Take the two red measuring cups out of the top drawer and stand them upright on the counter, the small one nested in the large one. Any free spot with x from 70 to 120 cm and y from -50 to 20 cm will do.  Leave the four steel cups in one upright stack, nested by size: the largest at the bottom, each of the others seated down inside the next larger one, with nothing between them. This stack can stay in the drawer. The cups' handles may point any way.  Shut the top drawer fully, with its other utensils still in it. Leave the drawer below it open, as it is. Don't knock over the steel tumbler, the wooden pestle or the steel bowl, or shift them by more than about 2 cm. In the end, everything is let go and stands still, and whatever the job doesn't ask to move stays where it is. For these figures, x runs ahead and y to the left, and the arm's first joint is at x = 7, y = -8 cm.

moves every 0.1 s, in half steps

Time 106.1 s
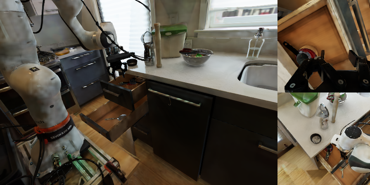C531 R453599463502600500407502464056e414463376

R496560520500442504500
R496558514500442502500
R490540502502444500500
R484524490502446500500
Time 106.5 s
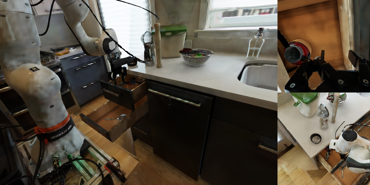C531 R451608464500600499422499437056e418466381

R480508482502450498500
R478500474502456498500
R474494466502464498500
R471490454502468498500
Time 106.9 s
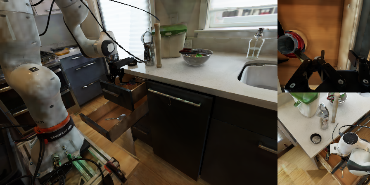C531 R448610462499600500436499423056e418466381

R455490433500470498500
R443490417500468498500
R431490405500468498500
R427488399500468498500
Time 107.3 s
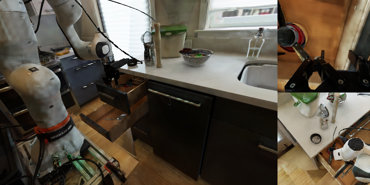C531 R441610455500600500449500414056e413463377

R427488397500468498500
R429488399502466498500
R441488417502470498500
R455488433502474498500
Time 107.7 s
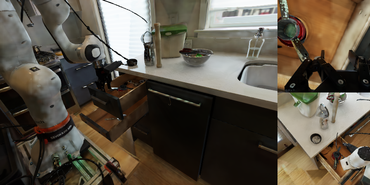C531 R431610443499600498463498407056e406460369

R478488478504474500500
R498488518506472504500
R511488556506466508500
R519492578506462510500
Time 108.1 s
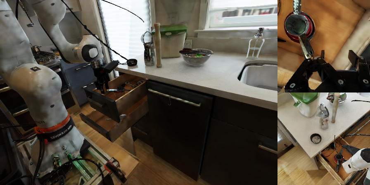C531 R430609444499600500477500403056e405460368

R517496578504466512500
R513502572500470512500
R509504564498472512500
R507504556498476512500
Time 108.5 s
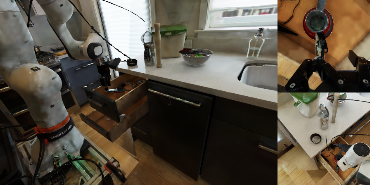C531 R432609453496600501492501400056e409462373

R507502548498480510500
R505500540498482510500
R506500530498488508500
R504498526498490508500
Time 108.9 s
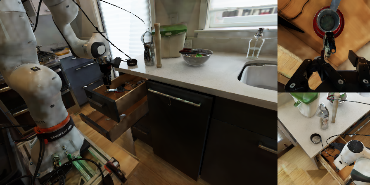C531 R433609458493600501499501400056e412463377

R506498524498490506500
R506496524498490506500
R506496524500488506500
R506496520500490506500
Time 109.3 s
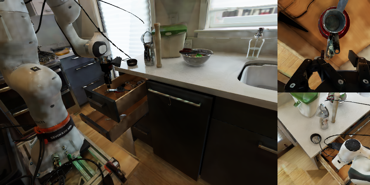C531 R433609461492600500503501400056e413464379

R506496514498494506500
R504496510498496506500
R502496508
R500496506
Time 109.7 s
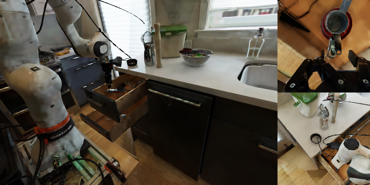C531 R434609462492600500505501400056e414464380

R500496504
R500496504
R500496504
R500498504
